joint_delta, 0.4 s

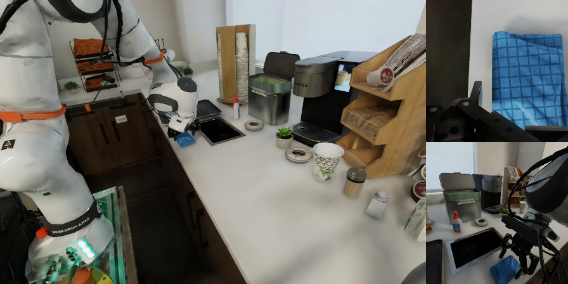R joints -1 13 34 -140 63 159 64, 419 322 25, 0 54 -84, 100 -3 -2, 88. Camera 202 -547 484, 34 80 -49, 90 -43 -9

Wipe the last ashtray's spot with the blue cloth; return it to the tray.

R511501498499504516501500
